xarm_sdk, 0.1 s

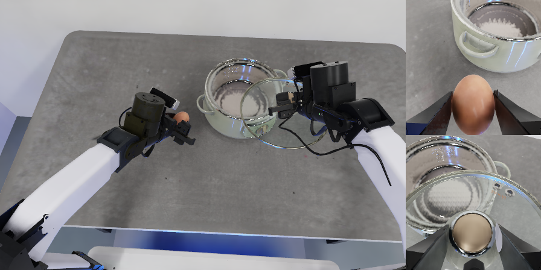R 426 -167 243, 65 17 -74, 27 -96 2, 45. L 390 109 173, 63 -38 -68, -51 -86 0, 42. Camera 29 34 795, 46 2 -89, 5 -100 1
right.set_servo_cartesian([426.3, -166.9, 243.0, 178.1, -42.4, 17.2])
right.set_gripper_position(439)
left.set_servo_cartesian([390.2, 109.2, 173.2, -180.0, -47.2, -30.9])
left.set_gripper_position(404)

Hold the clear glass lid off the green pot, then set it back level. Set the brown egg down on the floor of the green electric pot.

right.set_servo_cartesian([418.8, -173.3, 262.4, 179.9, -45.0, 14.9])
right.set_gripper_position(333)
left.set_servo_cartesian([401.8, 95.7, 180.4, -180.1, -47.0, -30.6])
left.set_gripper_position(305)
